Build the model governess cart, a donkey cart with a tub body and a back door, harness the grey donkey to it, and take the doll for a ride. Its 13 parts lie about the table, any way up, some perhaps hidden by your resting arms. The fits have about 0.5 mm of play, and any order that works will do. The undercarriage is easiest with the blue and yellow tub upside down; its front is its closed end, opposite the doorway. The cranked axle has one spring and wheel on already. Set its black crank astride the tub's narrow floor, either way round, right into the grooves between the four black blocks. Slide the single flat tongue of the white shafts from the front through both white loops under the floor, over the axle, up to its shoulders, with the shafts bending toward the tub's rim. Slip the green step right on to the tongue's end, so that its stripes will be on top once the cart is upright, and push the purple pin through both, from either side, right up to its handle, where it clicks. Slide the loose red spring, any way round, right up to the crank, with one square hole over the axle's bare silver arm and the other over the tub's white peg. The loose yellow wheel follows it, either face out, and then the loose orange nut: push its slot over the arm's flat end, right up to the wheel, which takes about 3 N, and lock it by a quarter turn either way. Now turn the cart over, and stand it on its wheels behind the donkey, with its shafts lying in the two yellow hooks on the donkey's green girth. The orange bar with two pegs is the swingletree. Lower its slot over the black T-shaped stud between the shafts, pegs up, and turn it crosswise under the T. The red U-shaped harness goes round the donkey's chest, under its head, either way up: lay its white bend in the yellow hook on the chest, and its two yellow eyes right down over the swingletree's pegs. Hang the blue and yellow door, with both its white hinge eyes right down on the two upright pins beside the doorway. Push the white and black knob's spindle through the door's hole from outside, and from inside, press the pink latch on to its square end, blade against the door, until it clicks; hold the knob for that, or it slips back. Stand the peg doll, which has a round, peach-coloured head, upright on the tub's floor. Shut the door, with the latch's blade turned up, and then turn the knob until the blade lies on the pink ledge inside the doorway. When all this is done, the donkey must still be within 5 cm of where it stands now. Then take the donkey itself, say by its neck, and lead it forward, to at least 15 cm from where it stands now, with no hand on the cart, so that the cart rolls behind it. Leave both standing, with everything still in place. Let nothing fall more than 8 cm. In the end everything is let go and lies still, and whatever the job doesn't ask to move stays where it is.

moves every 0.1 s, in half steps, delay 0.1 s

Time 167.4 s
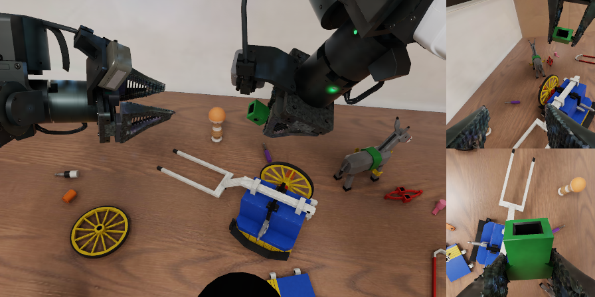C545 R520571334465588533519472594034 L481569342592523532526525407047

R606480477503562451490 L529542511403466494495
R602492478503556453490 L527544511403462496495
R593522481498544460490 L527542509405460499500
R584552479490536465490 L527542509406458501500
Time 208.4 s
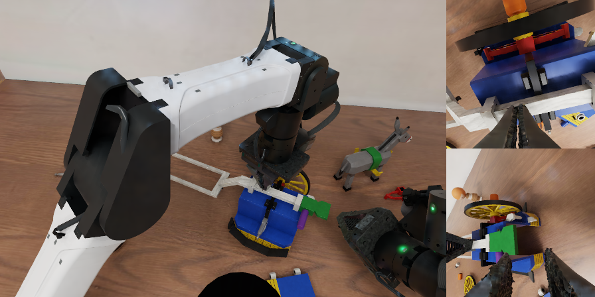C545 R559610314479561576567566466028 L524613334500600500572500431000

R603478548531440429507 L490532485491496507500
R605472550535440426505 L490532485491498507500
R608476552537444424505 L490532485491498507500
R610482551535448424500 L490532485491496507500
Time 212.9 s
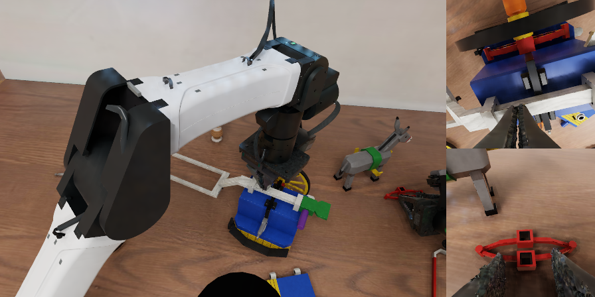C545 R612638348488549586599500514027 L524613334500600500572500431000

R500504498498502500486 L490532485491498507500
R500504498498502500486 L490532485491498507500
R500504498498502500486 L490532485491496507500
L490532485491496507500
L490532485491498507500
L490532485491498507500
L490532485491496507500
L490532485491496507500
L490532485491498507500
L490532485491498507500
L490532485491496507500
L490532485491496507500
L490532485491498507500
R498486498 L493518489492498505500
R498468498 L495504492496498502500
R498428498 L498492496498500500500
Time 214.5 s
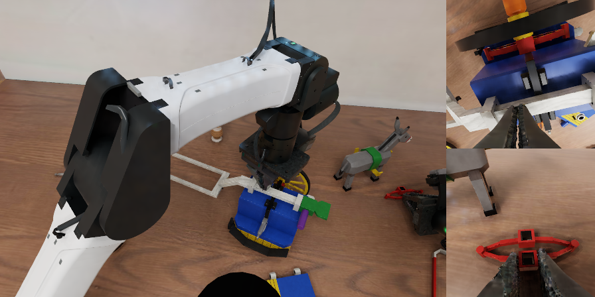C545 R612638348488550586599501513015 L524613334500600500572500431000

R502392500 L502480500502500498500
R507346507509498493490 L501458506502494496514
R512316517517496490490 L499440508501488494505
R514302523521494486490 L491456513495466488500
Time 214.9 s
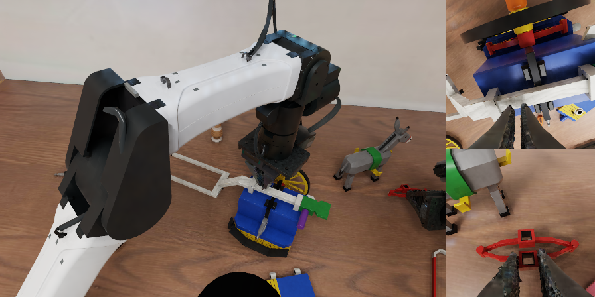C545 R610628345487557581599508511015 L523609334499600499572500431005

R512302519519492484490 L484480518490442485500
R489330507512484481490 L474500517482422484512
R472350501509476473490 L464504518476410482512
R449384491504464463490 L463498512474404481512
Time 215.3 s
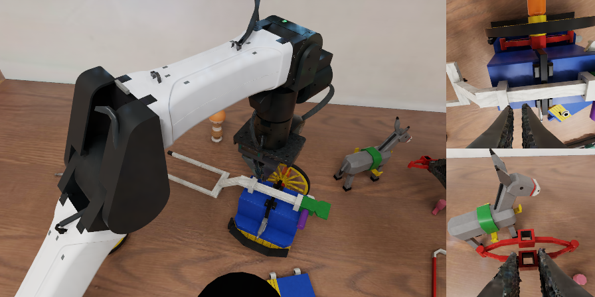C545 R610607345486558580599508512015 L522607335502600497583497445006

R436406484502458456490 L467484509476404478506
R423428476499448448490 L471474507476402478509
R415442470498440442490 L471470507476402478506
R413448471500432436490 L471476507472402481509
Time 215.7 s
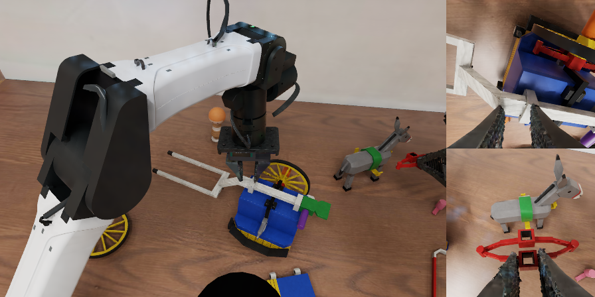C545 R595598339477570568594499534015 L516612338511598486599488494022

R412452469499428434490 L470478505470404481506
R415454470501426434490 L471476507468404481509
R415456470503424433490 L471476507466406483506
R414460468506422435490 L471474507464406483500
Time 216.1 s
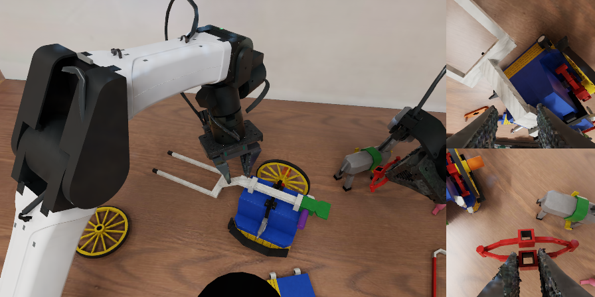C545 R576597331474583549572483568015 L511614341523595480591486540033

R416462468506420435490 L471476507464406483500
R416464468508420435490 L471474507462408484500
R417464470508420437490 L471472507460408484500
R416466468510418437490 L482470504473434487500
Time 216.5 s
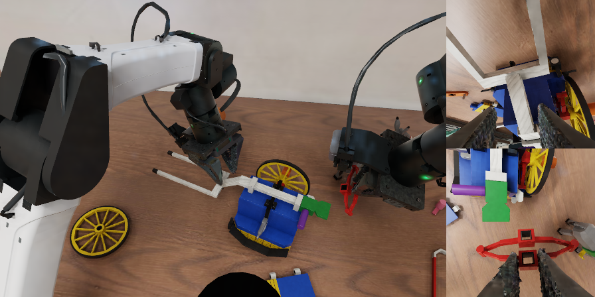C545 R560597324481592534534474590015 L506615343534591478568493573034

R417466470512418439490 L494466499483458488500
R417468472514416438490 L502464496493478489500
R417466474514418440490 L502464496497486490500
R415472476514418440490 L500466498499488490500
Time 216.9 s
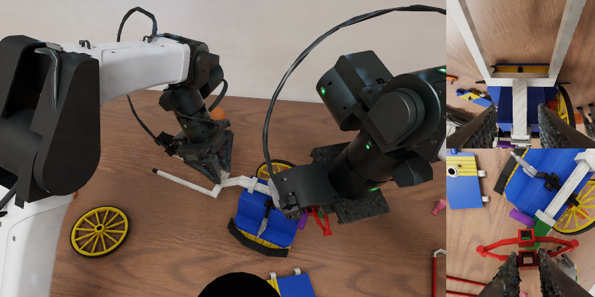C545 R539596314498597526471475592015 L504616344541588476547502588034

R413476479516416440490 L498468498501490492500
R420484484517422446490 L496472500501492492500
R426490487517428452490 L496484500502496496500
R439520494516440460490
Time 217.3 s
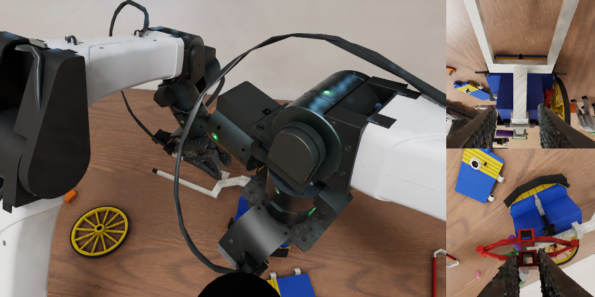C545 R523596307515593532427488567015 L504611343545587479544500590034

R447546495515448466490 L500504498
R474580505510468479490
R501606508504484483490
R518608518499494490490
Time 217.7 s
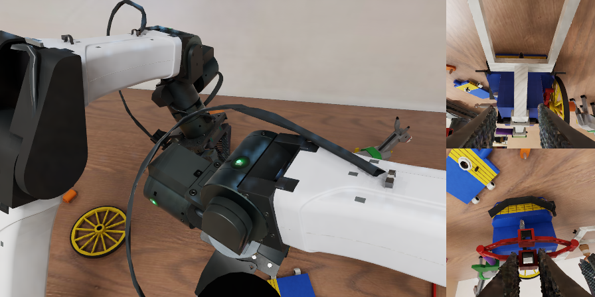C545 R514607305519588543412496547015 L504611343545587479543500590034

R523600526497496492490
R520560522497496494490
R517526512497496494490
R507504507
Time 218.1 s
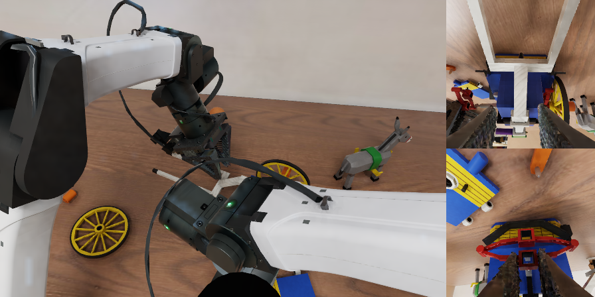C545 R516622307522588543411500546015 L504611343545587479543500590034

R503500508
R505500508
R505500508
R505500506
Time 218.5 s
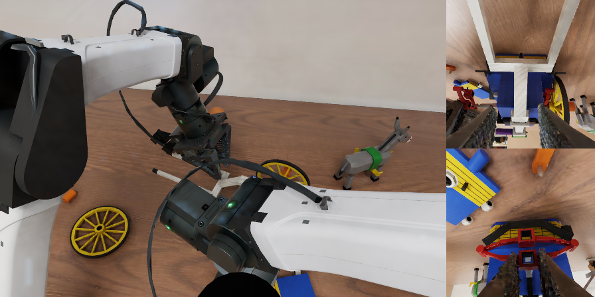C545 R516622308522587543411500545015 L504611343545587479543500590034

hold
hold
hold
hold
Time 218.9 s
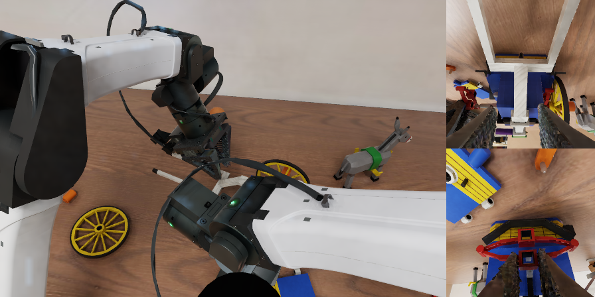C545 R517622308522587543410501544015 L504611343545587479543500590034

L510518497
L518530494500502498500
L513528491
L515526486
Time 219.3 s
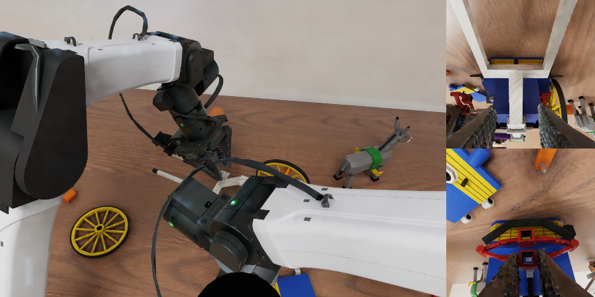C545 R517622308522587543410501544015 L504613344546587480543498590034

L519526486
L517520488
L515520486494500501500
L515522488
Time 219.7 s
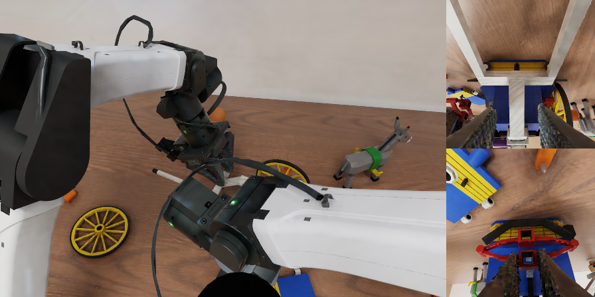C545 R517622308522587543410501544015 L506617343546586480544497590034

L517524486494500501500
L515522486494500501500
L515522488494500501500
L515524488494498501500
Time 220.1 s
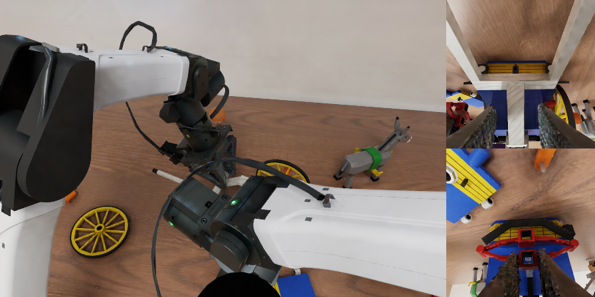C545 R517622308522587543410501544015 L507619343546586481544496590034

L513522489492498503500
L511520487492500503500
L509518489492500503500
L509518489492500503500
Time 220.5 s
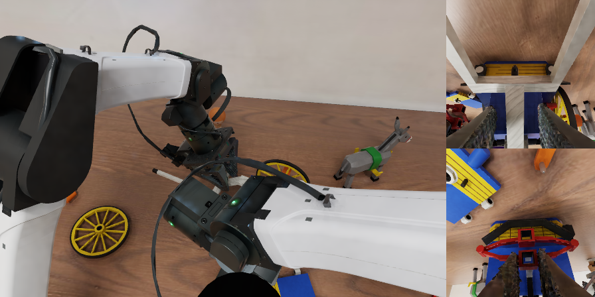C545 R517622308522587543410500544015 L508619342547586481543496590034

L507518491492500503500
L507518491494500503500
L507518491494500503500
L507518491492500503465
L505518491494500503465
L504516496494500501487
L504516496496500500487
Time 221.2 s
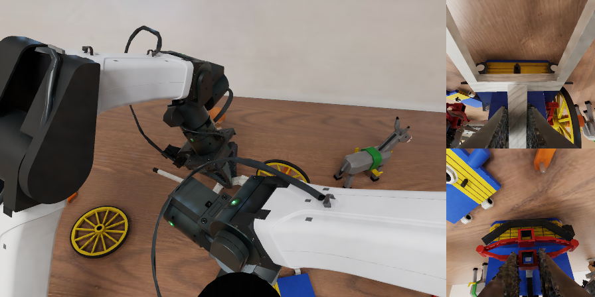C545 R517622308522587543410500544015 L509620342547586480543497590014

L504516496496500500487
L502516496
L502516496
L502516496
L502516496
L502516496
L502516496
L502516496
L502516496
L498506500498500500490
L494496505500498500490
L494496503
L494496503
L494496503
L494496505
L494496503
L494496505
L496496502
L498496502
L498496502
hold
L500496502
L500498502
L500496502
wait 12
R500498504
R501494510500502500490
R501494510
R497494508
R495494507
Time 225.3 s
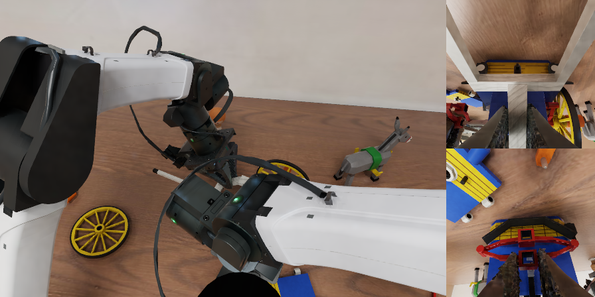C545 R517622309522587543411500545015 L509620342547586480543497590014

R494494505
R494494505
R494494505
R492494505
R492496505
R496498504
hold
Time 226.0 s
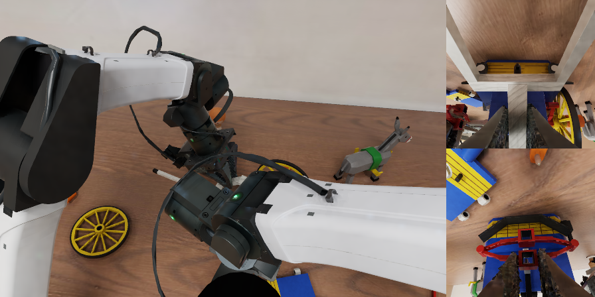C545 R517621310521587544411499545015 L509620342547586480543497590014

hold
hold
hold
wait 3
R500504498
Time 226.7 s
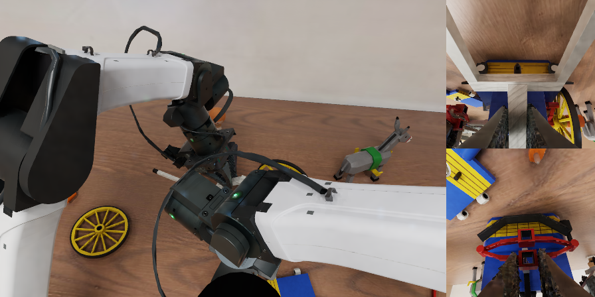C545 R517621310521587544411499545015 L509620342547586480543497590014

R500504496
R500502496
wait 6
R504502504
R507502509
R505504506
R506504503
R504504504
R504504504
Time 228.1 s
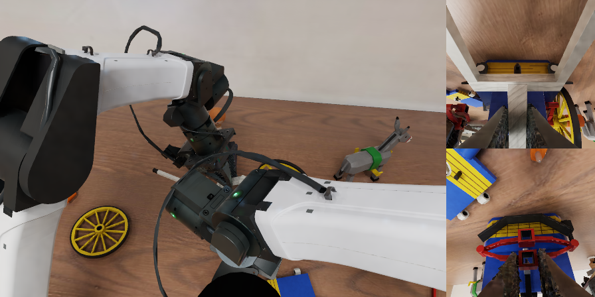C545 R517621310522587543411500545015 L509620342547586480543497590014

R504504502
R502504502
R502504502
R502504502
R502502500
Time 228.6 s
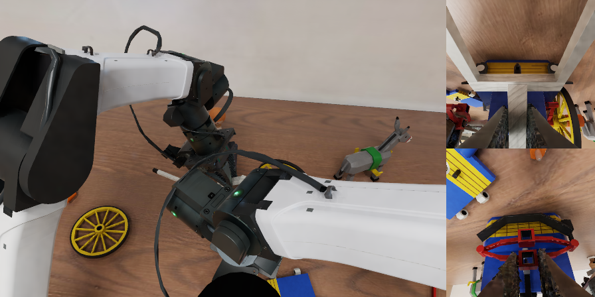C545 R517621311522587543411500545015 L509620342547586480543497590014

R502502498
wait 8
R502502502
R504500504
R505500510
R508500515
R508500517
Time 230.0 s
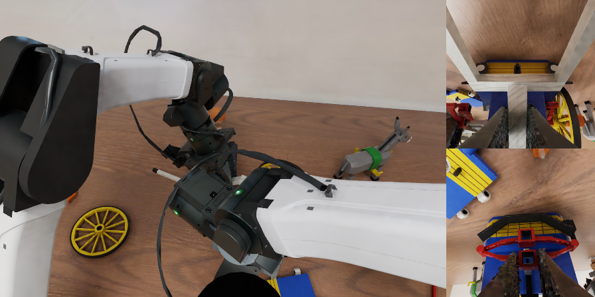C545 R518622311522588543411500545015 L509620342547586480543497590014

R506500518
R503500514
R503498514
R504496518
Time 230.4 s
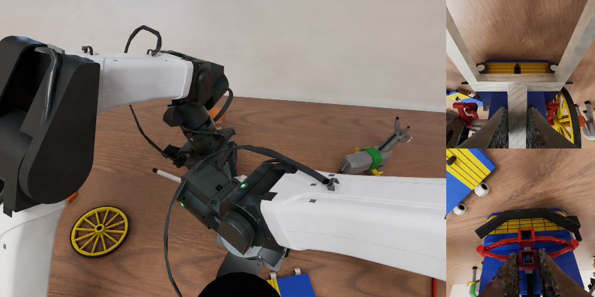C545 R519622313522588543411501545015 L509620342547586480543497590014

R504496518
R504496520
R504496520
R502498518
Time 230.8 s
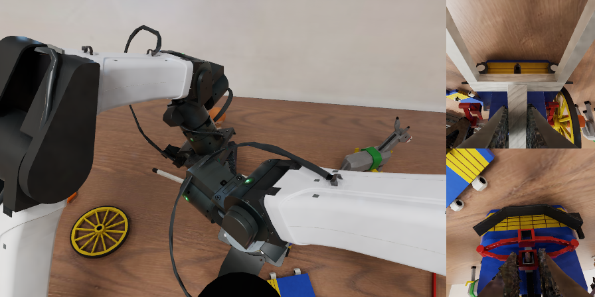C545 R520622315522588543411501545015 L509619342547586480543497590014

R502498518
R504498520
R504498518
R504498518
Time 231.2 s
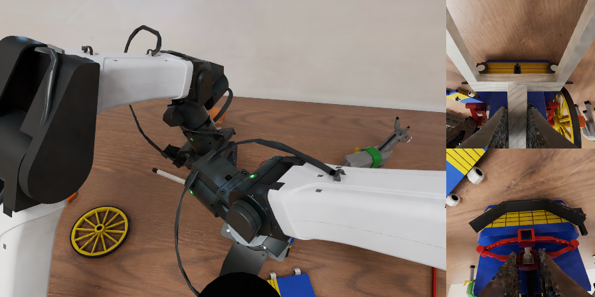C545 R521622317522587543411500545015 L509619342547586480543497590014

R504498520
R504496520
R500500500
R500500500
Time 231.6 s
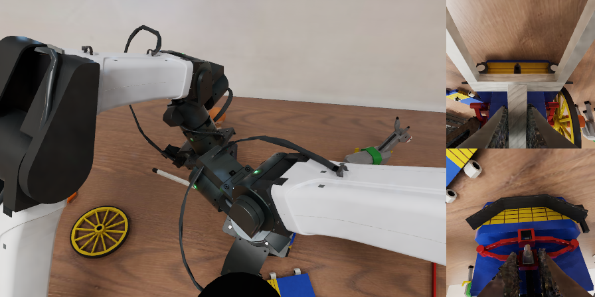C545 R522622318521588543410500544015 L509619342547586481543497590014

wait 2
R500498500500500500490
R500496500498498500490
hold
R500496502
R500496504
R501496506
R501496508
R503498508
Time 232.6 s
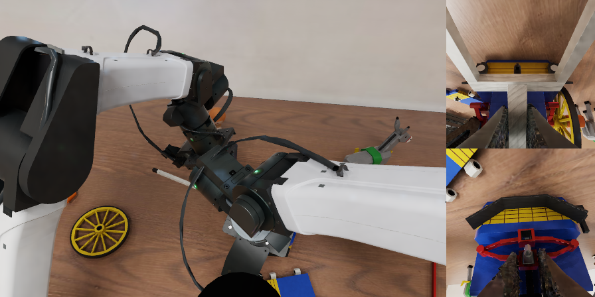C545 R522622318521588543410500543015 L509619342547586481543497590014

R503498510
R505498512
R505498512
R505498514
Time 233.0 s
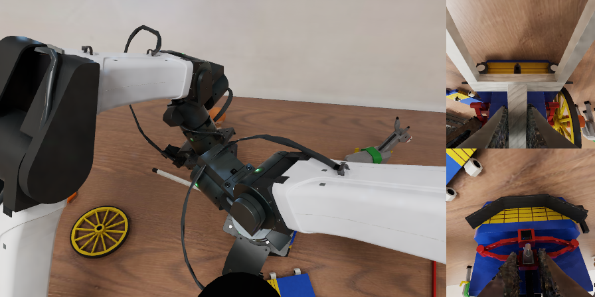C545 R522622318521588543410500543015 L509619342547586481543497590014

R505498514
R500500500500500500490
hold
hold
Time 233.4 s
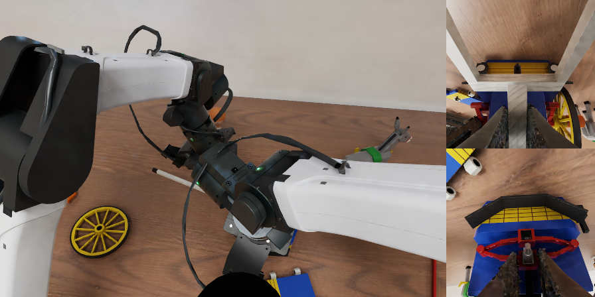C545 R522622319520588542410500543015 L509619342547586481543497590014

hold
R500496500500502500507
R502494500
R500494502
R500494502
R501492506
R503492510504502502500
R505490514
R510490515504504500500
R512490517504504498500
R512488519506504497500
R514488523506504497500
R517486524508506495500
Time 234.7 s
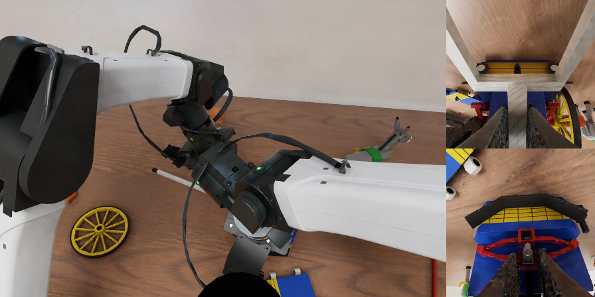C545 R522622319520588542409500543015 L509619342547586481543497590014

R517486524508506495500
R519484524510506495500
R516484522510504495500
R514484521509504493500
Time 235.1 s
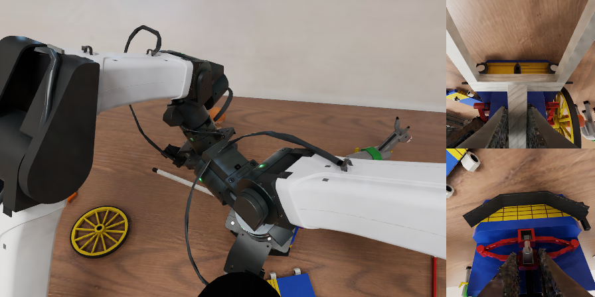C545 R522622320520588542410500544015 L509619342547586481543497590014

R514486519507504493500
R514486519507504493500
R512486519509504493500
R512484519509504493500
R512486517507504493500
R510486515508502495500
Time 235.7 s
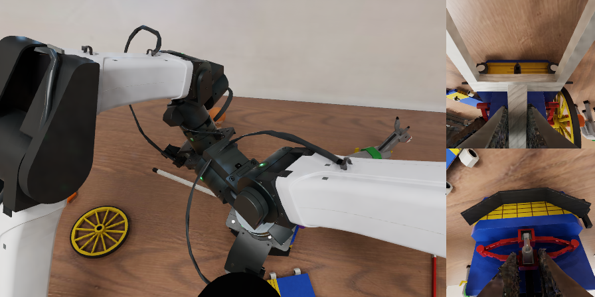C545 R523622320521588543410500544015 L509619342547586481543497590014

R507486513508502497500
R507486513508502497500
R507488511506502497500
R507488509506502497500 L498502498
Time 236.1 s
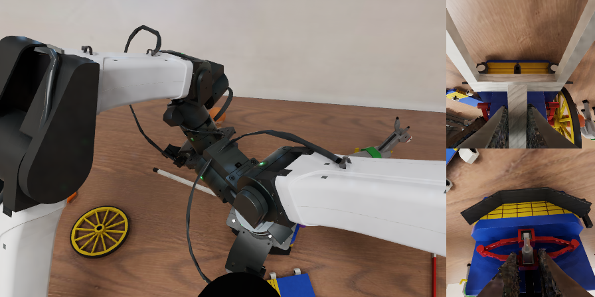C545 R523622321522588543410501544015 L509619342547586481542497591014

R505488510506502499500 L496504498
R505490508 L496506496
R505492506 L496506496
R505492506 L496506496
R500494500502500500490 L498504498
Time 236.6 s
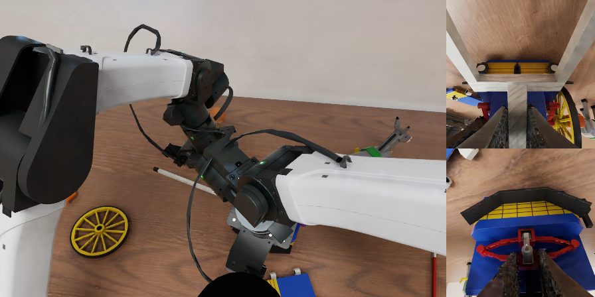C545 R523621321522587543410501544015 L509619343548586482542496591014

R493498495498498502490 L500502500500500500490
R491500491 L500502500500500500518
R487504487494496505490 L500502500500500500518
R485504487495496507514 L500502500500500500514
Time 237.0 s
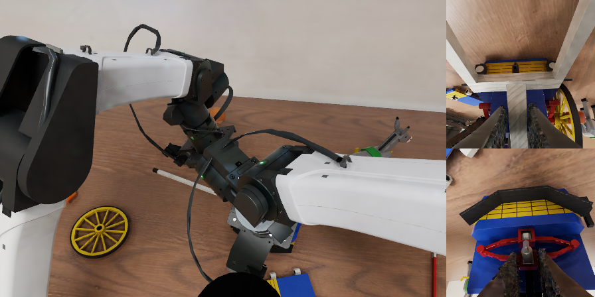C545 R524621321524587544410502544015 L509618343548586482543496590023

R478506484493494509509 L500506502
R476508484493494511505 L494502503
R472512479489494513500 L488494503
R469504471487494513500 L475468509
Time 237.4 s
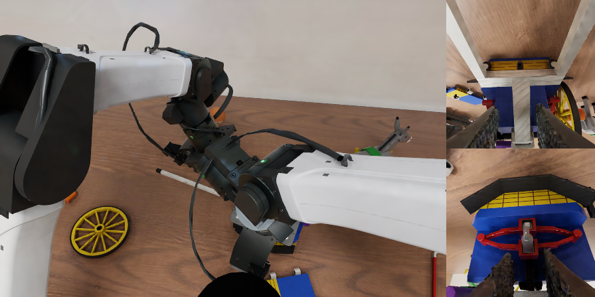C545 R526620323527585546411503546024 L509618342548586481543496590031

R465494467487494515500 L464442520
R463494472490494517500 L472448525
R458474464492494519500 L458468520512498501500
R455458452490494517500 L438492502511500507500
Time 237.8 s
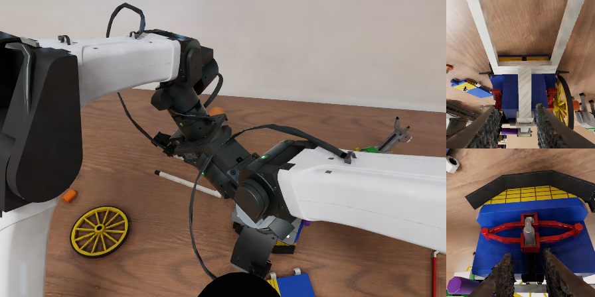C545 R526618322528585545411505546024 L504611343548586481542497590031

R451454453492494519500 L425504493507500509500
R454472466494496521500 L412522489507502513500
R463496472492498517500 L410534483508504517500
R469508473489496515500 L403540478508504519500
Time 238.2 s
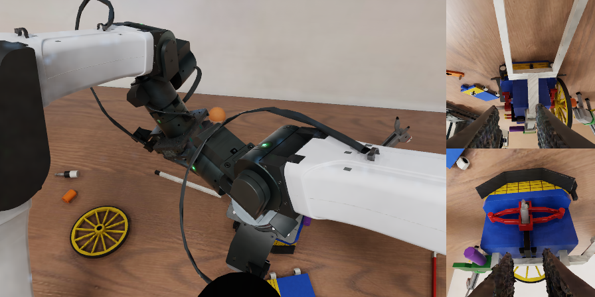C545 R524610319526585546411503545024 L494609342547587485543493590031

R469510475489496513500 L426532487508504515500
R471512475489496513500 L425532489508504517506
R469512475489496513500 L420534486508504517506
R474512477489496513500 L406538481506504520500
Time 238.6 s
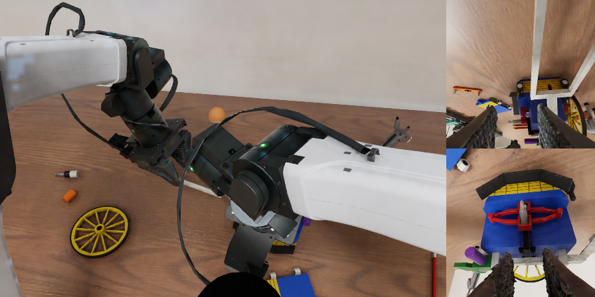C545 R523610318525585546411502545024 L483611338542590487545492589035

R480510482489496511500 L422532488506504516500
R486508485491498509500 L422532488506506518500
R491506491495498507500 L418536482504506518500
R495502494 L405538477502506520500
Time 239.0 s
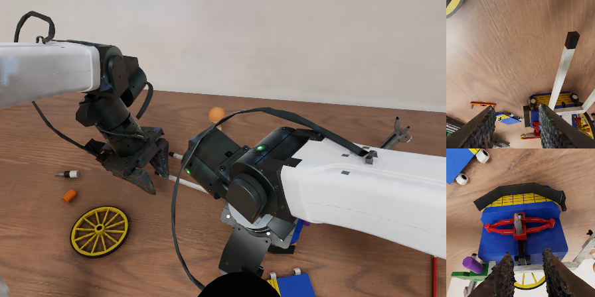C545 R521611316522587543410500544024 L474614336538592489546491588036

R500502496 L424532485502506516500
L424532485502508516500
R504504498 L418534480502508516500
R504504498 L407534477500508518500
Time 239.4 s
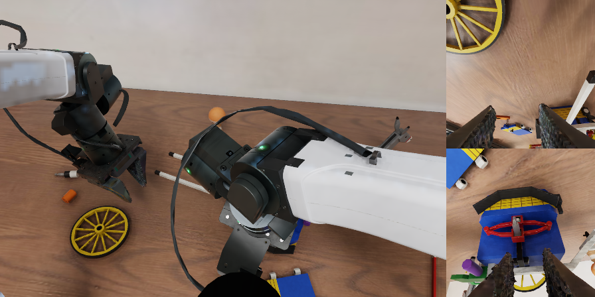C545 R520611316519588542410499544024 L461617333533594490548492587036

R504504498 L424530482500508518500
R504504498 L434528481500508516500
R506504499 L442528480497508514500
R506504499 L442526482497506512500
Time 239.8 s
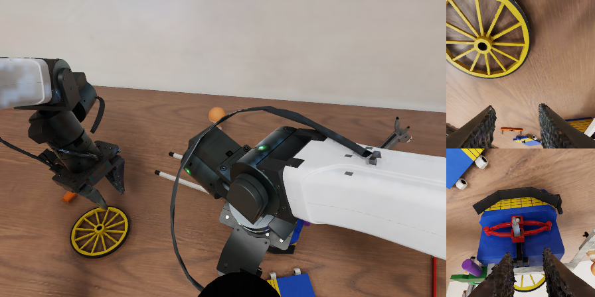C545 R520611315519589542410499544024 L451619331529595490551493586036

R504502500 L448524485497506512500
L456524484495504513500
L462522486495504511500
L464520485495502511500
